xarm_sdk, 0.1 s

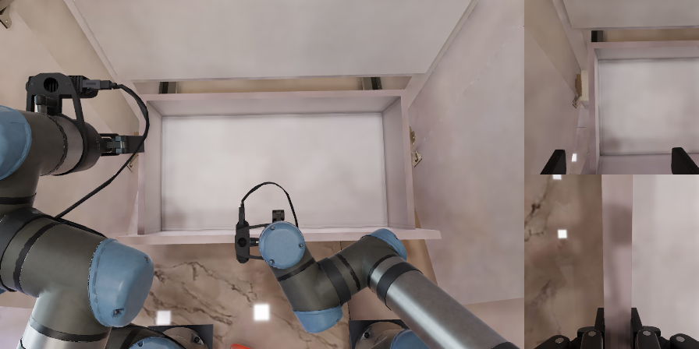R 274 2 268, 27 0 -96, 96 -1 27, 21. L 373 302 596, 47 -2 -88, -2 -100 1, 88. Camera 67 40 1170, 39 0 -92, -3 -100 -1
right.set_servo_cartesian([274.3, 2.3, 268.2, 164.3, 0.1, 89.6])
right.set_gripper_position(204)
left.set_servo_cartesian([372.7, 301.8, 596.0, 179.5, -28.3, -0.8])
left.set_gripper_position(850)

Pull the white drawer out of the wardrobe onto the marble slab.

right.set_servo_cartesian([267.2, 2.1, 260.4, 162.5, 0.0, 89.8])
right.set_gripper_position(2)
